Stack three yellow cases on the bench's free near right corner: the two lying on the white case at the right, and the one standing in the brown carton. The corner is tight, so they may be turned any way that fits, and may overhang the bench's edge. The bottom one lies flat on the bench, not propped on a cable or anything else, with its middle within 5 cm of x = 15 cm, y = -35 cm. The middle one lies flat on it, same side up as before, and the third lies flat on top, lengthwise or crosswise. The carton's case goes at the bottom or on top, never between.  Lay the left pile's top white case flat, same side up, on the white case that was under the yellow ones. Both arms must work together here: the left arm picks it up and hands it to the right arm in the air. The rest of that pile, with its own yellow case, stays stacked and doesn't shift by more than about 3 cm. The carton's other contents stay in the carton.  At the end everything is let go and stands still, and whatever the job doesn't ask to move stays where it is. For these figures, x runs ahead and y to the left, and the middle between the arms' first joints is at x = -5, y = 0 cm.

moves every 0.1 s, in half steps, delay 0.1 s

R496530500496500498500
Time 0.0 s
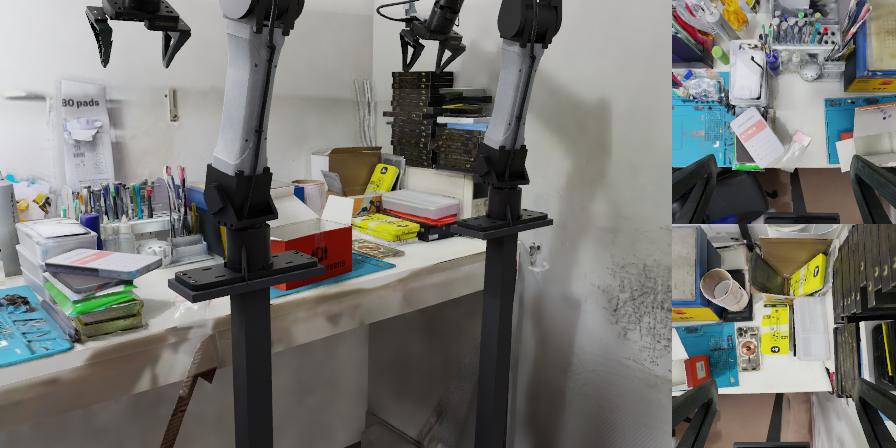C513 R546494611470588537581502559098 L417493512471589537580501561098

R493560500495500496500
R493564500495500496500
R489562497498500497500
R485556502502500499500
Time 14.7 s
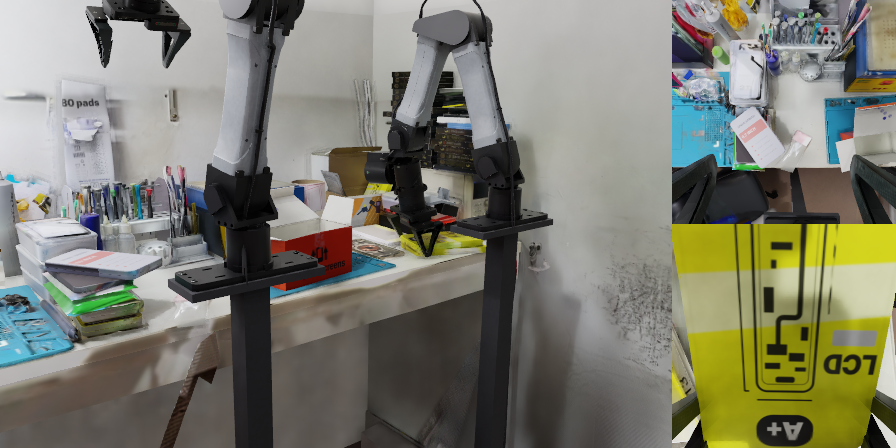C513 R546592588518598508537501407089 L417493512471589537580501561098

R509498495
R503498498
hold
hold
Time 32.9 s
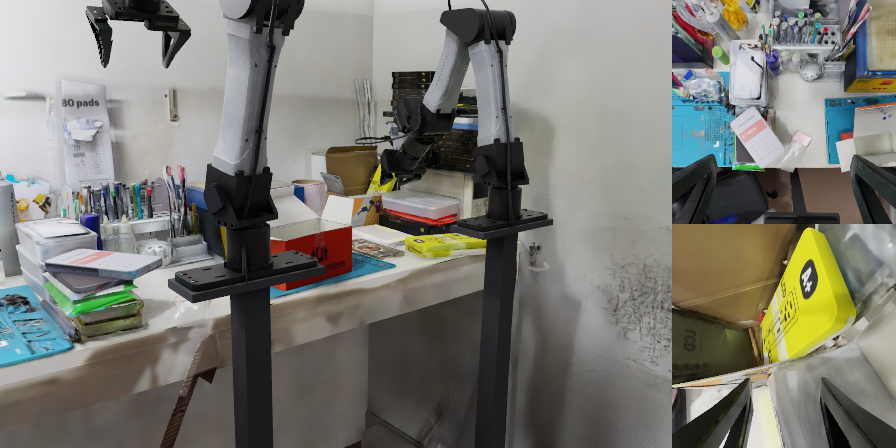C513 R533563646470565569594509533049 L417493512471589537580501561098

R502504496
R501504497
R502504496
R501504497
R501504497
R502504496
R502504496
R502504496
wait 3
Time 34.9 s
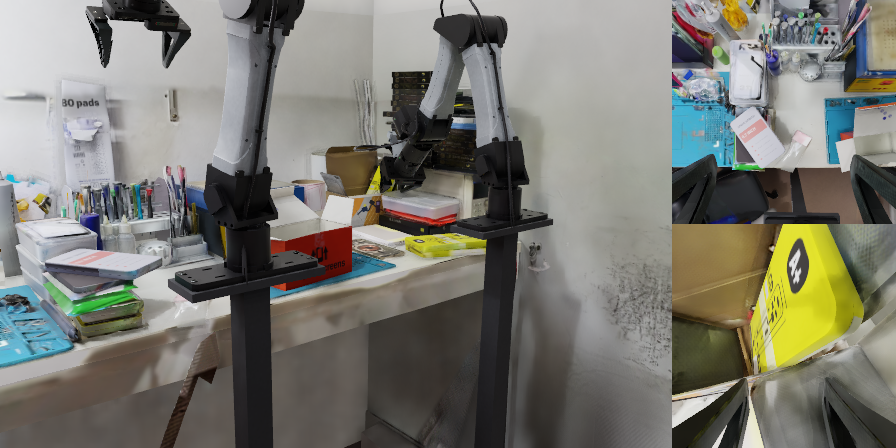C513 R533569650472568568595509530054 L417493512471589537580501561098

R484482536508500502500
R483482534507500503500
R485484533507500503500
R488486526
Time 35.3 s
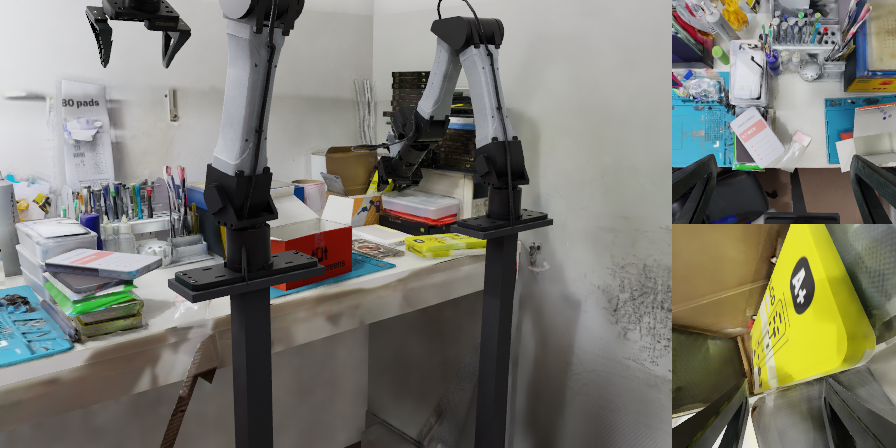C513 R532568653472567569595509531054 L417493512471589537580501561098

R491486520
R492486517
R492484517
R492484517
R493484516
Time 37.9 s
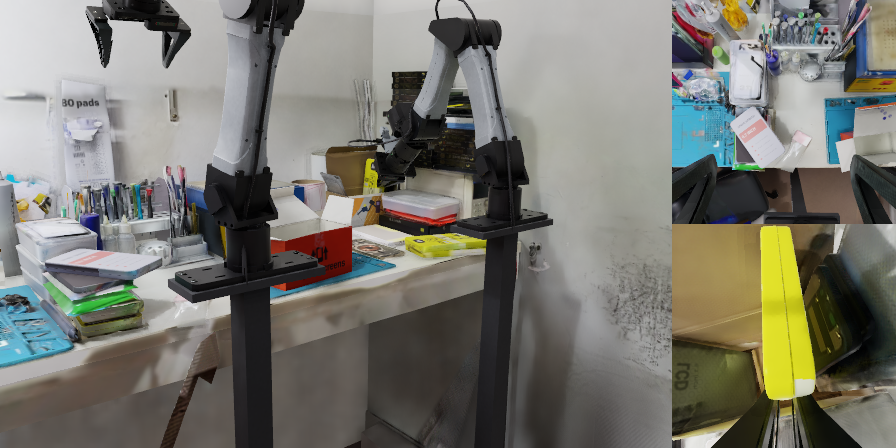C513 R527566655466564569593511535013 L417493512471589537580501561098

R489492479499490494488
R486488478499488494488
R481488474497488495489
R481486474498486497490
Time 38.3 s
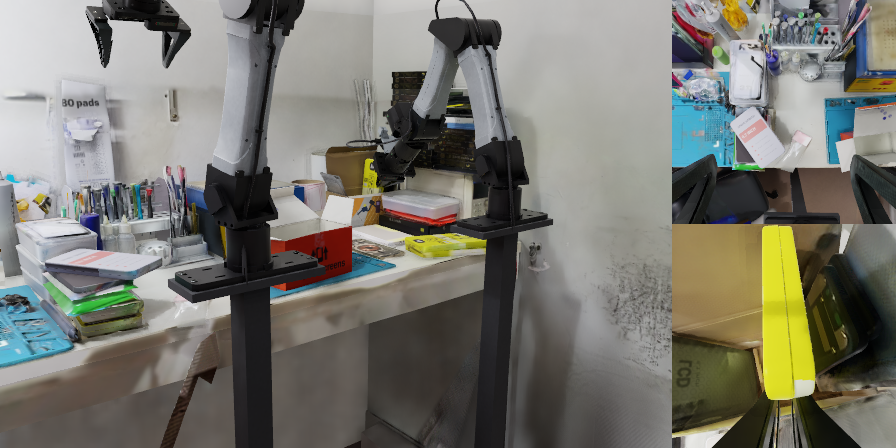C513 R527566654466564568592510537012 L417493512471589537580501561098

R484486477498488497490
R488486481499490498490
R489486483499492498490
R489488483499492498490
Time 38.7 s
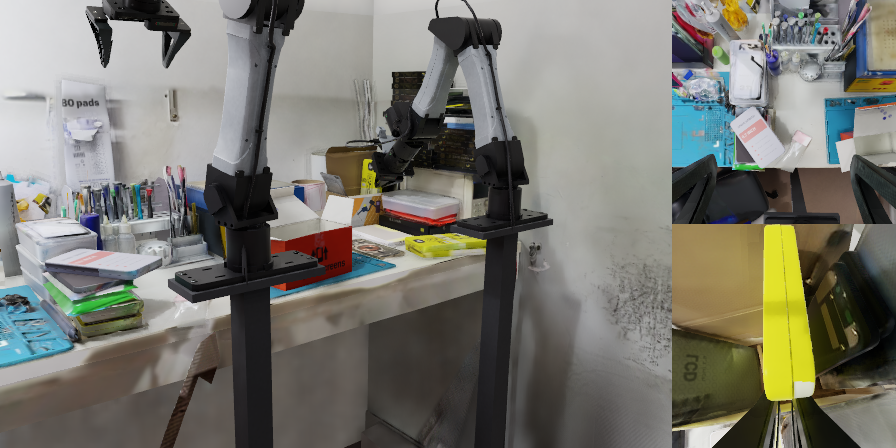C513 R526566653465565568592510538012 L417493512471589537580501561098

R489486483499492498490
R491486485499492498490
R492488486500492500490
R497490495
R500490500
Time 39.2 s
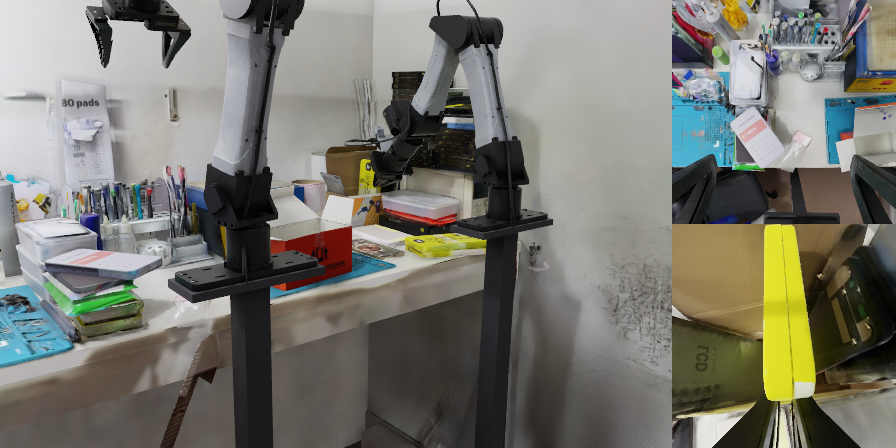C513 R524565651463567565590510542012 L417493512471589537580501561098

R501492502
R502494503
R500494504
R501494506
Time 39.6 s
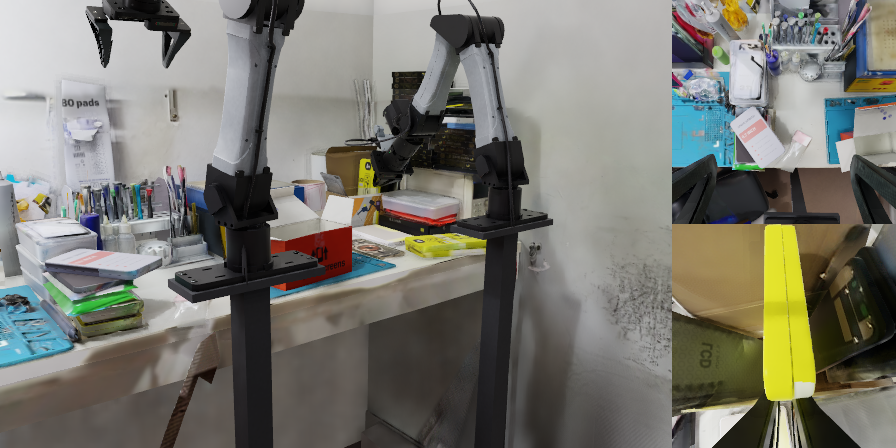C513 R524565651463567565590510542012 L417493512471589537580501561098

R500494507
R500494507
R500496504
hold
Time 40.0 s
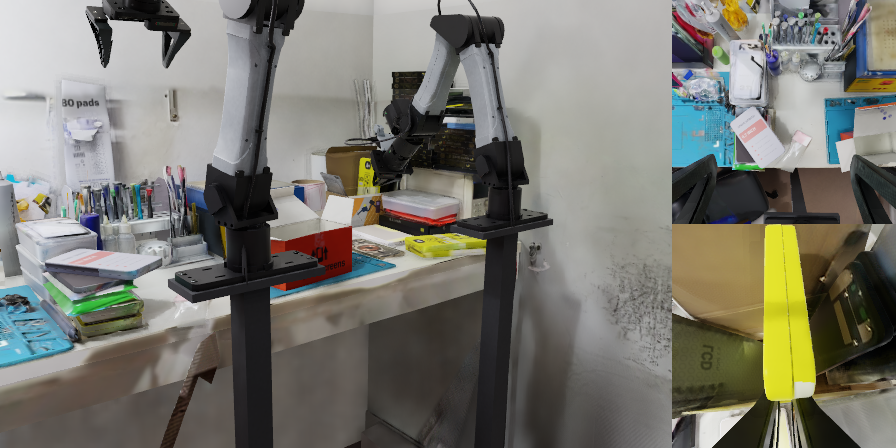C513 R524564651462566565590510542012 L417493512471589537580501561098

hold
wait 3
R503490501
R504480502
R506468501
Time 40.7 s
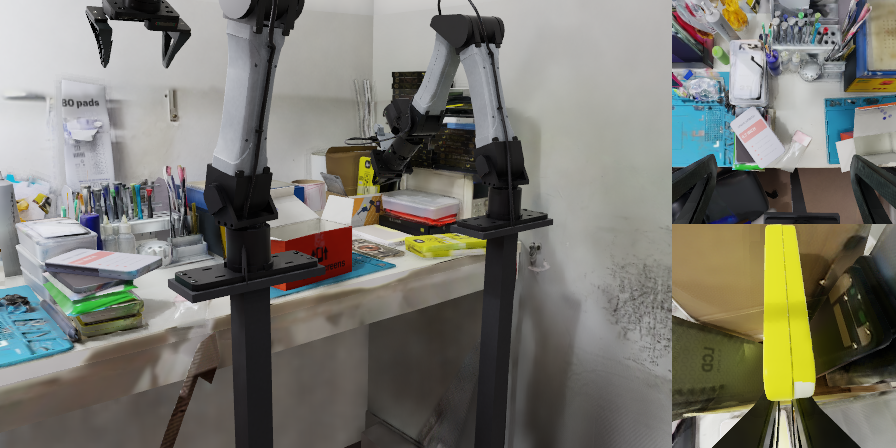C513 R524563651462565566590510542012 L417493512471589537580501561098

R504462500502502499490
R506456501
R507454503
R507452503500500500490
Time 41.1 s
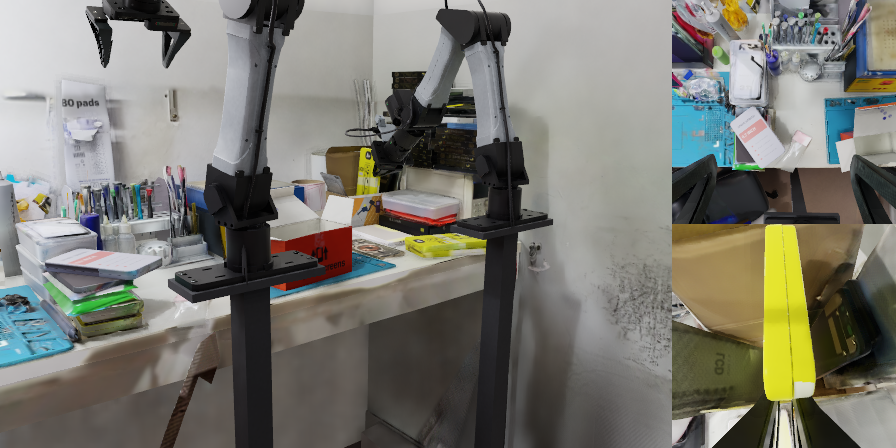C513 R524557651461563567590510543012 L417493512471589537580501561098

R508448505
R509442504503500501490
R510436501503500501490
R515428491508500502490
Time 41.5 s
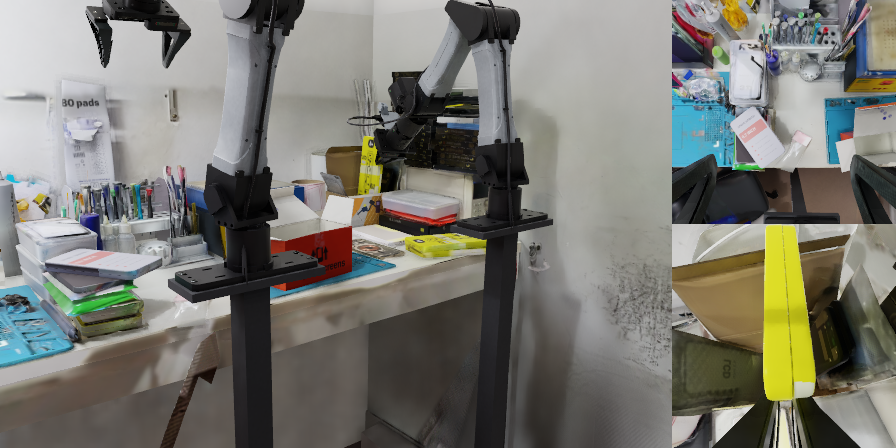C513 R526548651462562569590509542012 L417493512471589537580501561098

R522420482512502504490
R519434458514502489490
R515460432512504474490
R512494439505504471490
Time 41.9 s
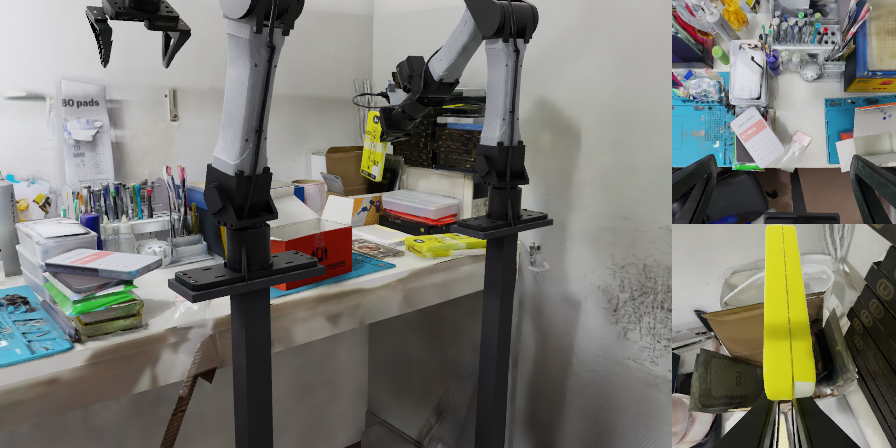C513 R528534648461554575591507542012 L417493512471589537580501561098

R509514431504506460490
R520520429506512452490
R523520415508514444490
R530514411511516442490
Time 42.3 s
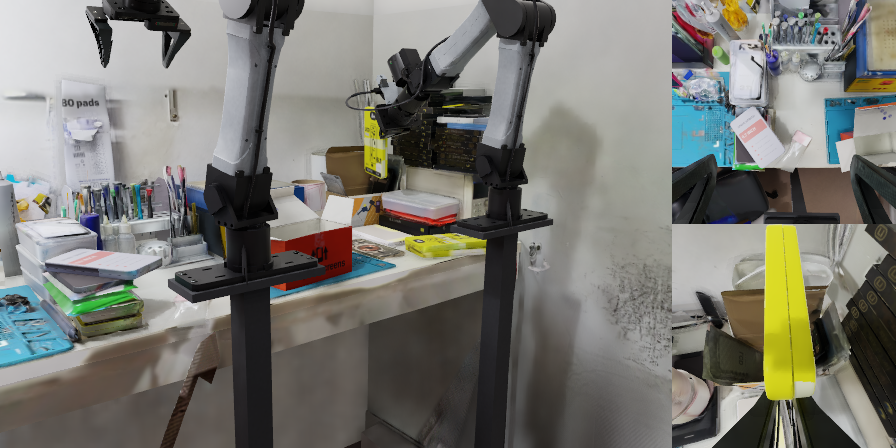C513 R527533636469555578590490542012 L417493512471589537580501561098

R536512445508518453490
R547520447508520453490
R552522440511522449490
R545522444508518455490
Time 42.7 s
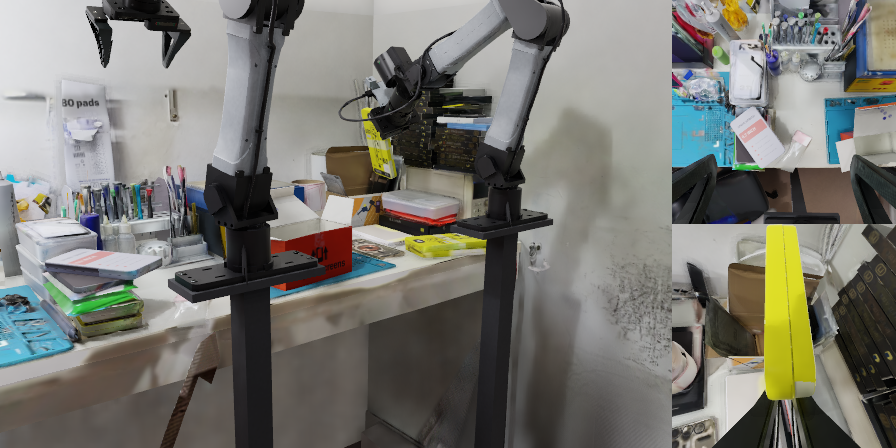C513 R528533623485555582586467538012 L417493512471589537580501561098

R548520440509518454490
R557520439512522455490
R556522442511522458490
R560522437513522457490
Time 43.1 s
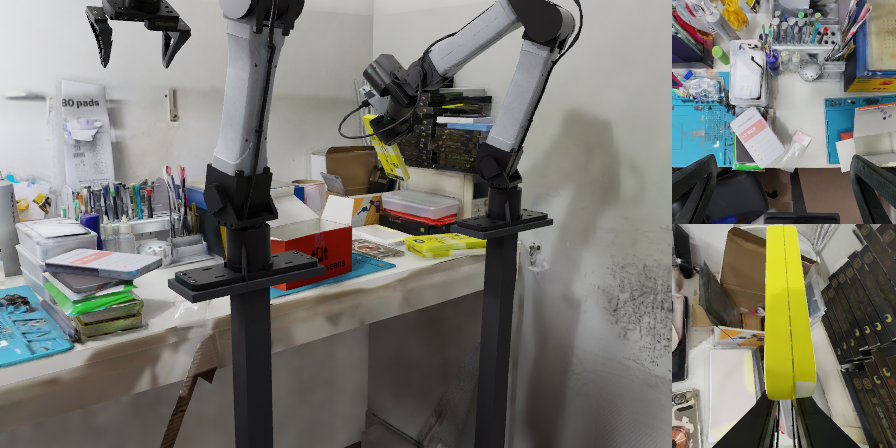C513 R530536612496552585579450535012 L417493512471589537580501561098

R570522438515526456490
R568522439515524456490
R574526438516524453490
R580526436518524449490
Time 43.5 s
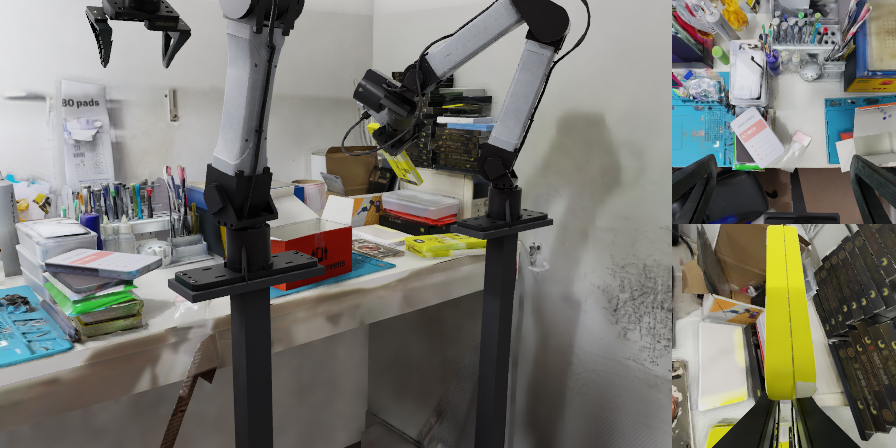C513 R534539602508549587573438528012 L417493512471589537580501561098

R575516439520522452490
R575508439524520452490
R574500440527520453490
R568494446528516454490
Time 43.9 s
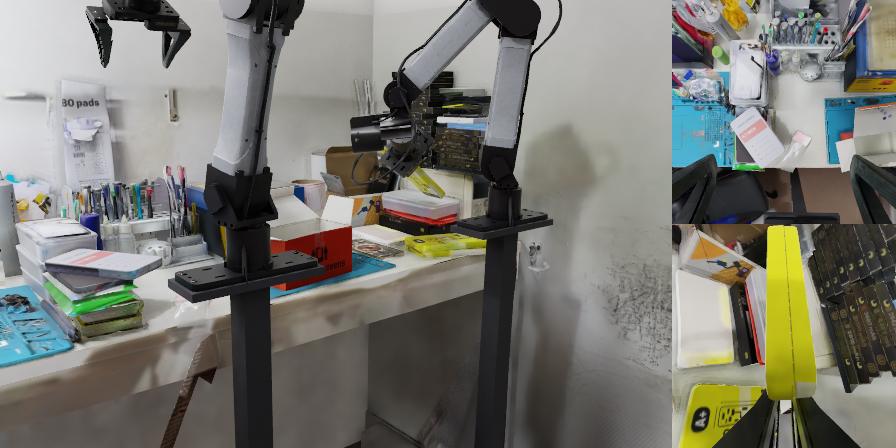C513 R541548591523543587561424521012 L417493512471589537580501561098

R566498455528512454490
R564506458527512455490
R559514459524510455490
R558528469520510452490
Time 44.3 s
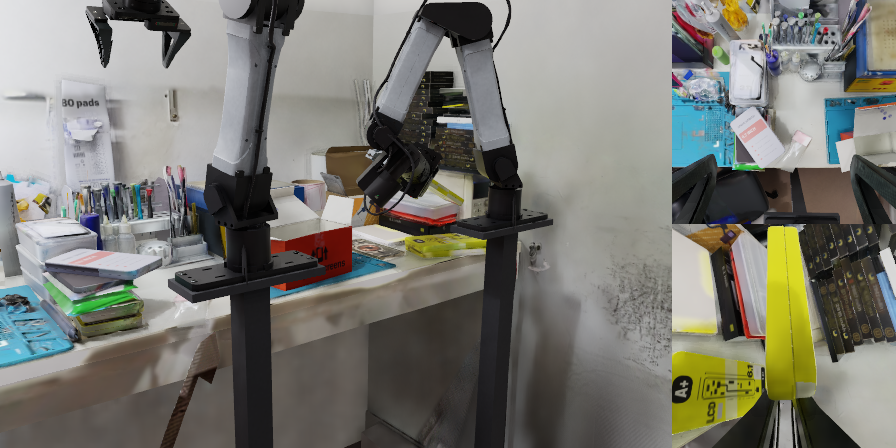C513 R547555583533530590549414511012 L417493512471589537580501561098

R555534478518508453490
R552540485517506452490
R540528489515504460490
R531522493511502465490
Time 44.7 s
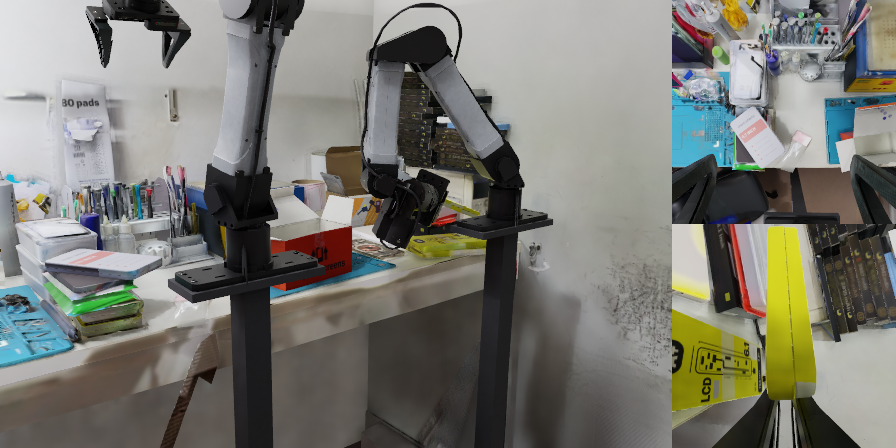C513 R553564580539521590537407506012 L417493512471589537580501561098

R526516496511500468490
R527512498511500465490
R527504498510500463490
R525496499511500465490
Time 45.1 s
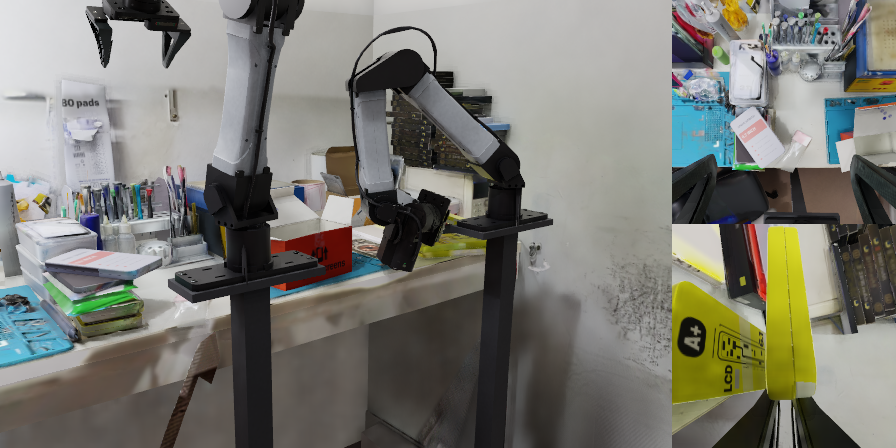C513 R554573578540519590534406504012 L417493512471589537580501561098

R523486500511498465490
R524482501511498465490
R523480502511498465490
R523478502511498465490
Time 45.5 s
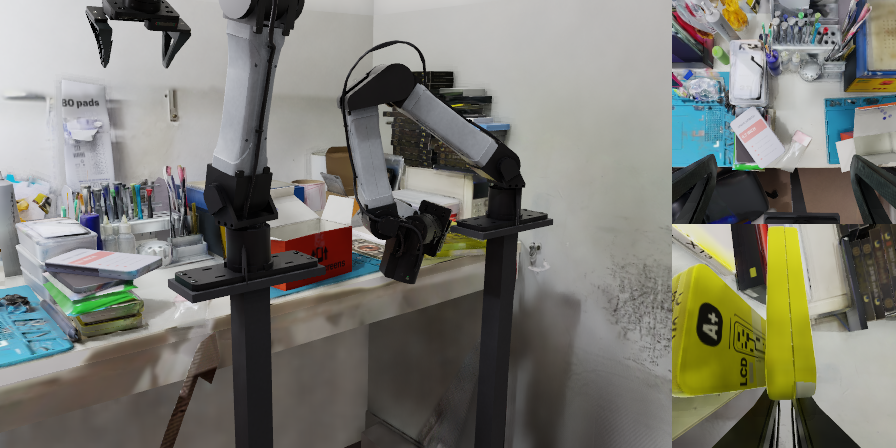C513 R555578578541517590531405504012 L417493512471589537580501561098

R522480501511498465490
R520478502511498468490
R520474502508500471490
R518472503508500474490
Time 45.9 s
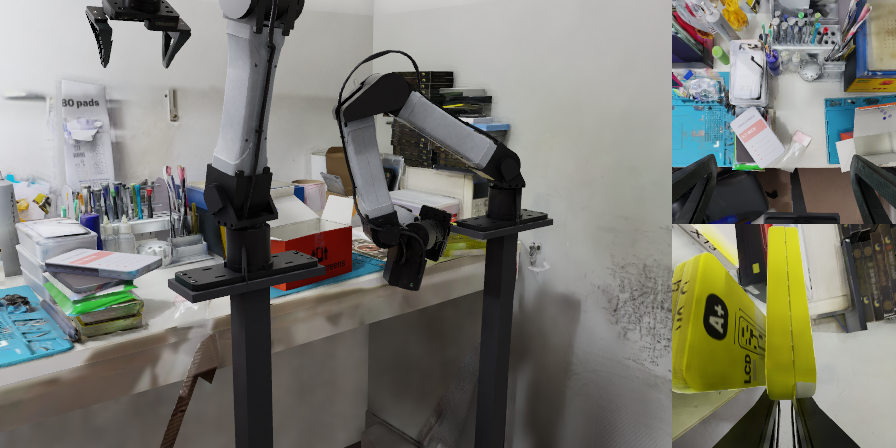C513 R556579578541514590526404503012 L417493512471589537580501561098

R517472501509500476490
R517472501509500476490
R518472503509500476490
R515470502509500476490
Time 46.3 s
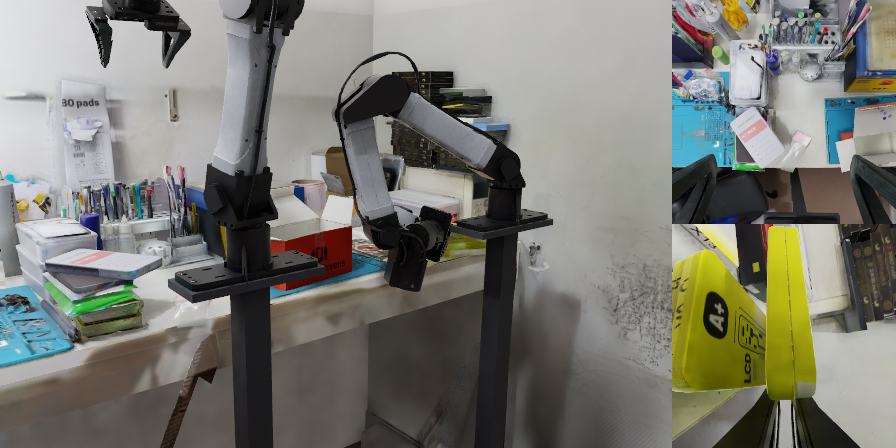C513 R556579578541513590525403502012 L417493512471589537580501561098

R511470503507500477490
R506468501506500480490
R504470502505500481490
R503474501504500483490
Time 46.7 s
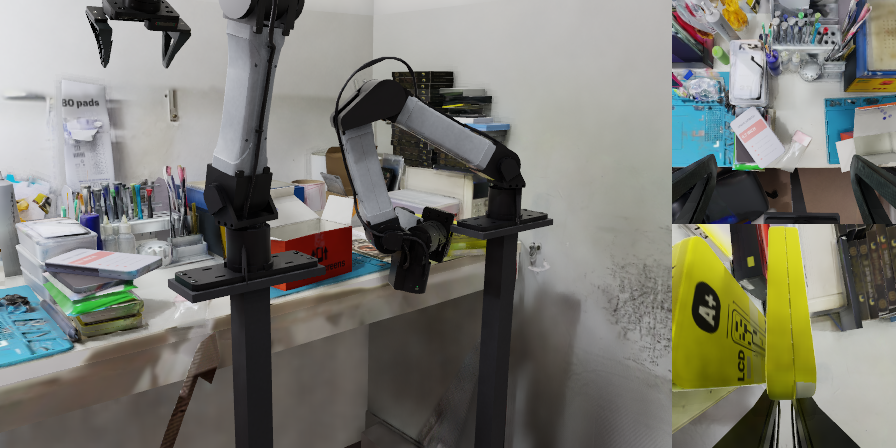C513 R557578578542510590522402501012 L417493512471589537580501561098

R503480501502498487490
R503486501502498492490
R501492502
R501496502
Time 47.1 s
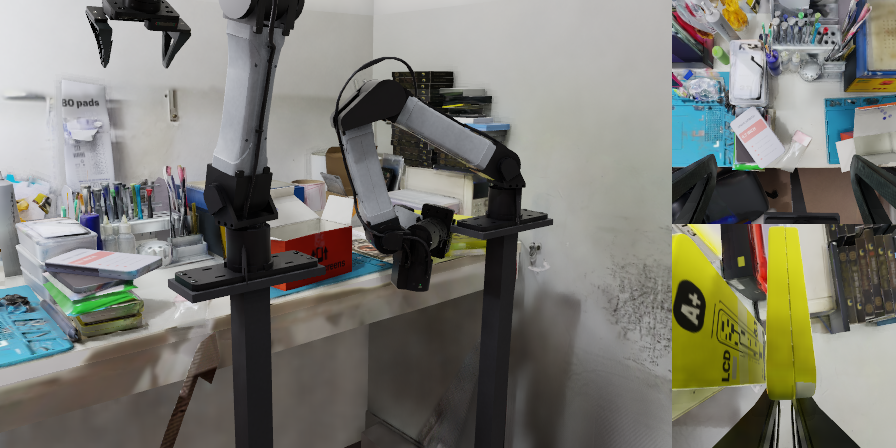C513 R558576578542507590517401499012 L417493512471589537580501561098

hold
hold
hold
R507516496500496496490
R512532493499492491490
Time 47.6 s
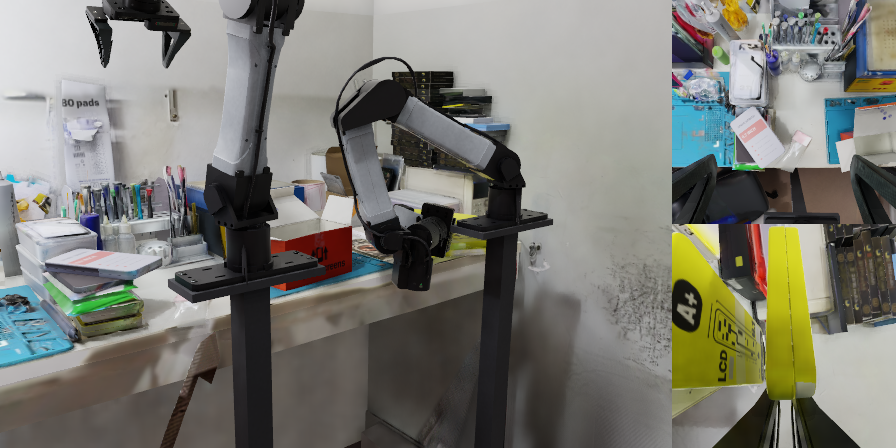C513 R558575578542506591516401499012 L417493512471589537580501561098

R509542492498492489490
R505548492499496494490
R499540494
R499528494496502505490
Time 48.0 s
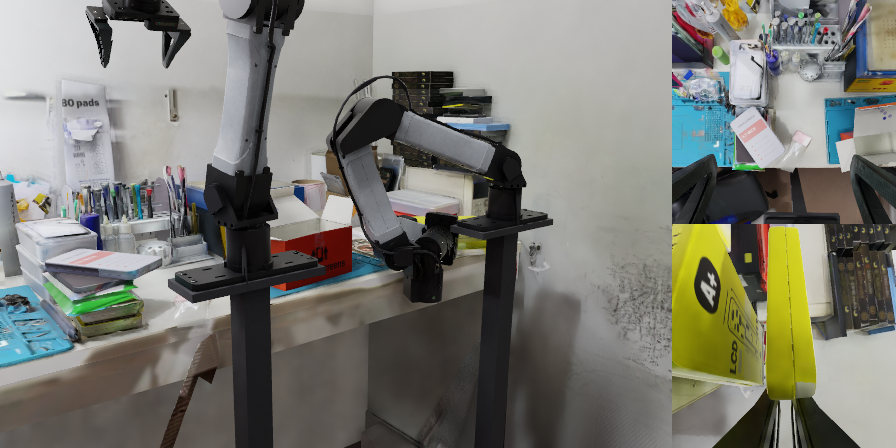C513 R559580578537500593506400498012 L417493512471589537580501561098

R499518494494502506514
R499516494494504506511
R500516496495504508509
R500516496495504508500
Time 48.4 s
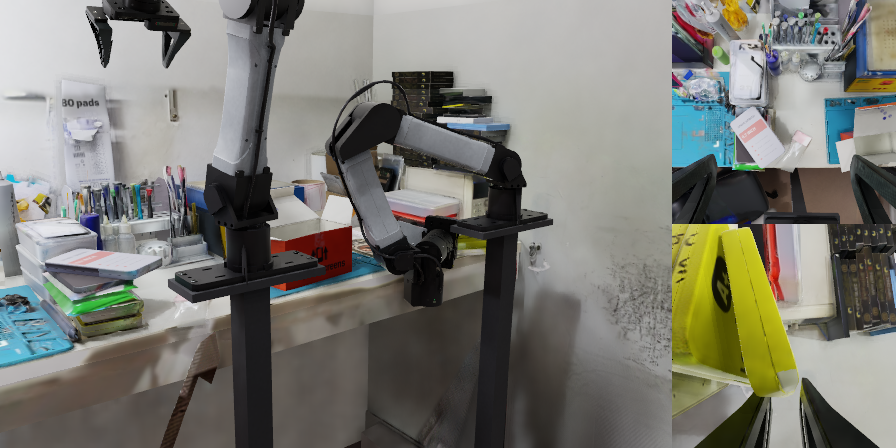C513 R559580577537501593506400498023 L417493512471589537580501561098

R498514497497504507500
R498512497497502507500
R496508498498502504525
R499504498499500503525
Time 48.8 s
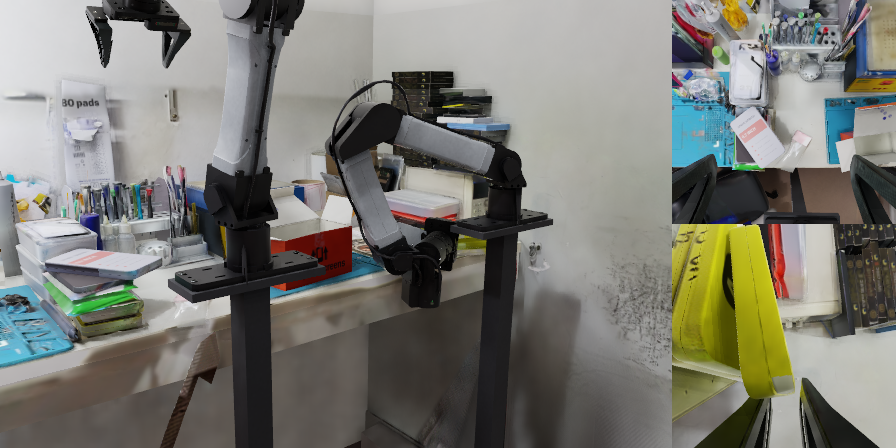C513 R559582577538503592508400499034 L417493512471589537580501561098

R497500499498500501514
hold
hold
hold
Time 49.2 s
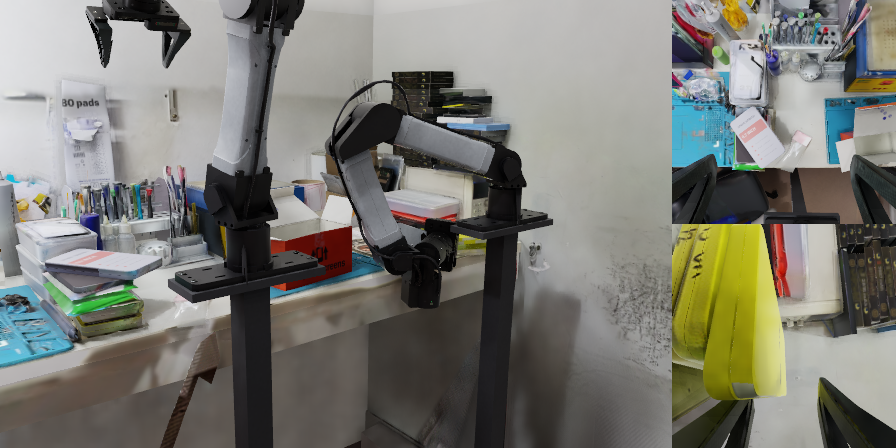C513 R559582577538503592508400500047 L417493512471589537580501561098

R491500485
R486500469
R479470466
R479436470502502499500
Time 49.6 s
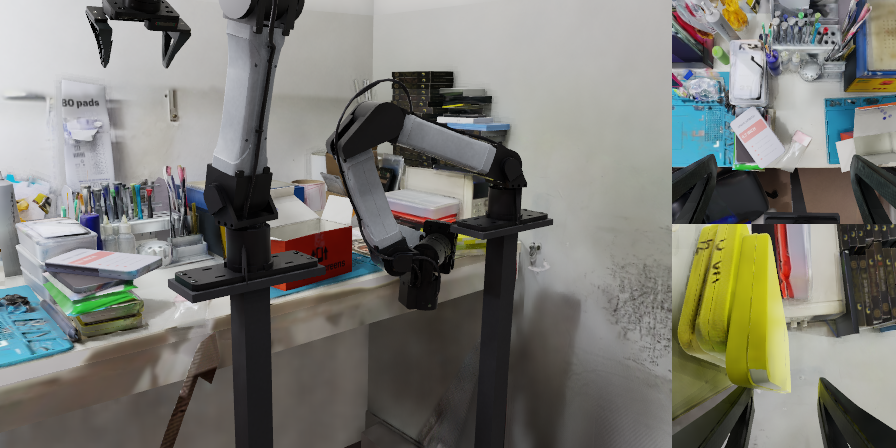C513 R557583574536506593511401502047 L417493512471589537580501561098

R488428484502504496500
R488416500501504506500
R488412512499502514500
R490426514499502514500
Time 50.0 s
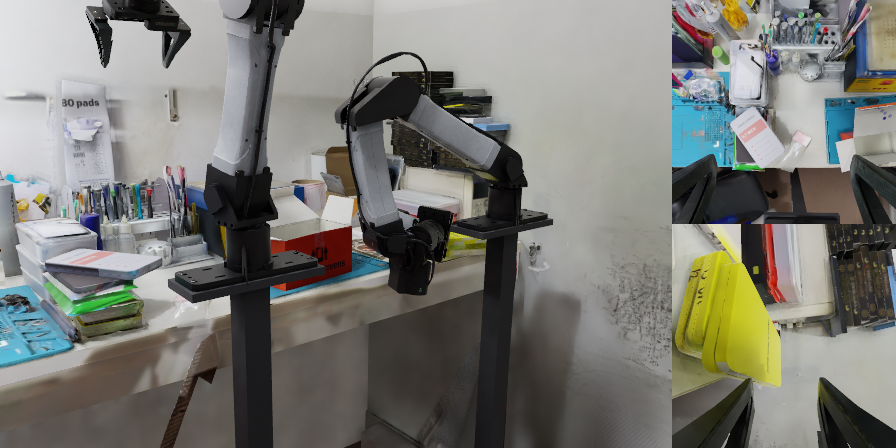C513 R553573571537512592519402505047 L417493512471589537580501561098

R483434518495500522500
R479442520492496526500
R477440524484494531506
R471444525478492533506
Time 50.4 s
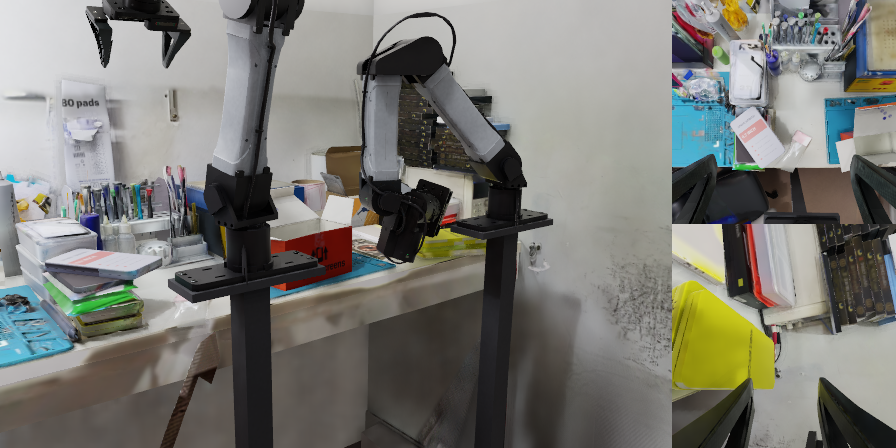C513 R551565573537523590535407509048 L417493512471589537580501561098

R470454528476488529509
R470462528472486527506
R469470526472484527509 L490528495497492495500
R466472525471482525506 L481556488493482488500
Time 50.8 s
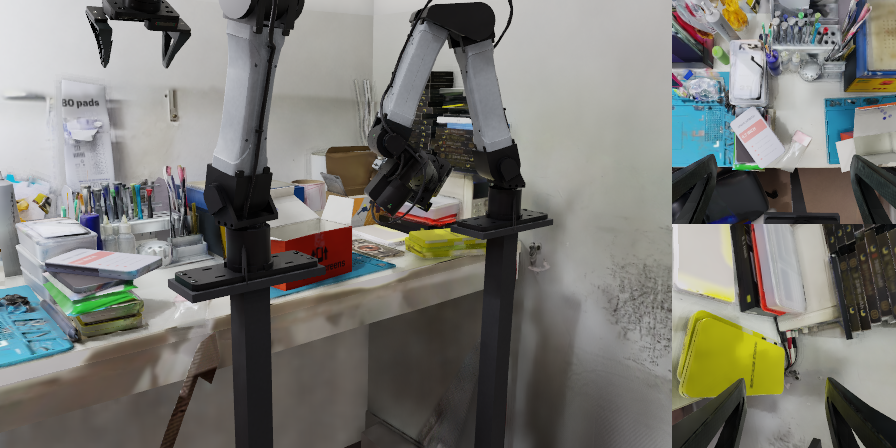C513 R548557576530544585554419524059 L417494512472589536580501561098

R472482520481484514500 L482554490493484488500
R474486519484484512506 L474558488493478488500
R477490516483486511506 L468562489491476489500
R476488515480488517500 L464580484489472486500
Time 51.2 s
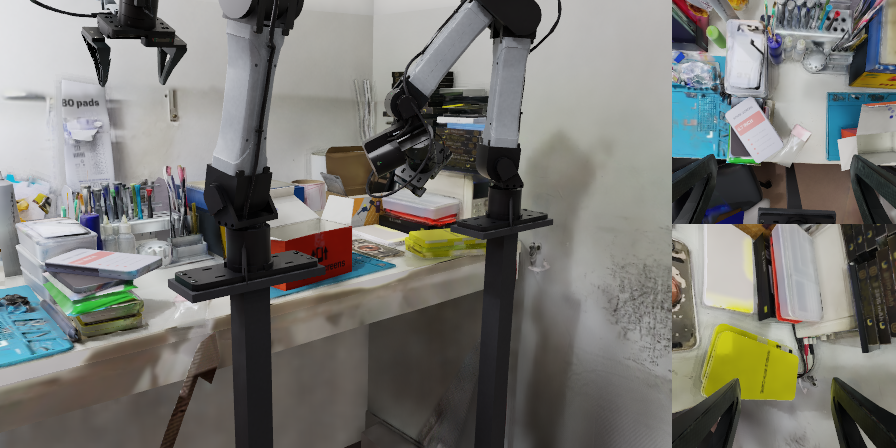C513 R545552579519559578562431538068 L415503510476592530575497567098

R474486516478488521507 L462588484488470484500
R473488514477488519507 L461588482488468484500
R472490512477488519500 L459582483489468486500
R468490513475486520506 L461584482489466486500
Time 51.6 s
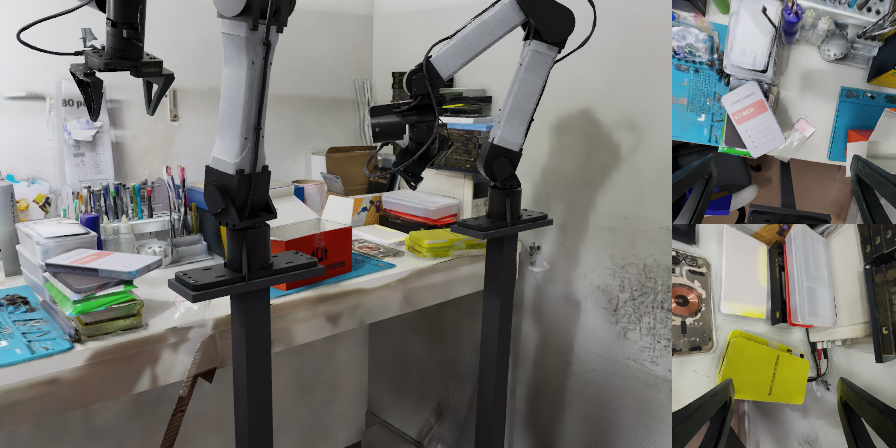C513 R544549581510570570568444547074 L410517508482596521564495576098

R465488512474486523506 L462586481487466487500
R462486514475486525500 L464586480486468485500
R458482512476486526507 L464586480486468485500
R452476513476486529507 L463588478486468485500
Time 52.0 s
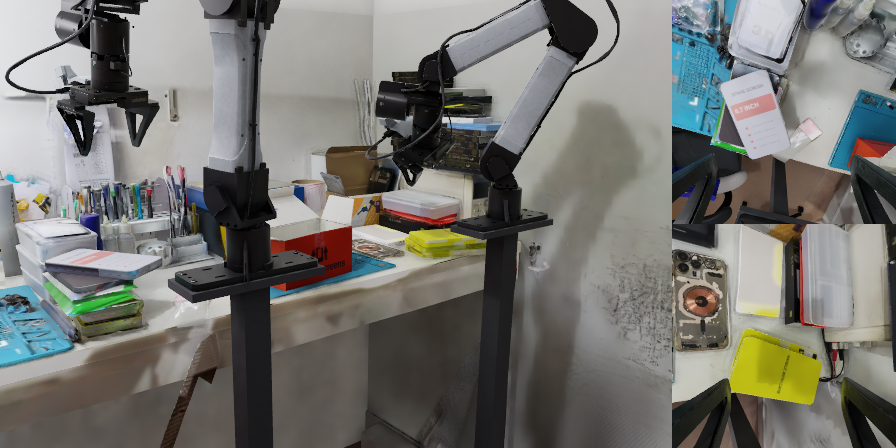C513 R544548583502580560571457556083 L405530506489599512552496585098

R448470515475486532500 L466588476485468483500
R445466518477486535507 L469588477486468485500
R445466518479486534507 L472590477486470485500
R446466515481486533500 L476588477487472487500
